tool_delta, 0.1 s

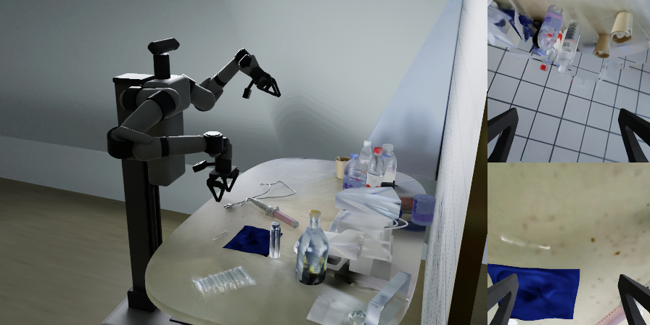R -72 698 1594, -1 100 1, 35 0 94, 90. L 136 437 2031, 68 64 -34, 22 26 94, 89. Camera 821, 0 34 94, 100 0 0

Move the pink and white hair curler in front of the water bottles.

R500500500500500500499 L486508522504501492499
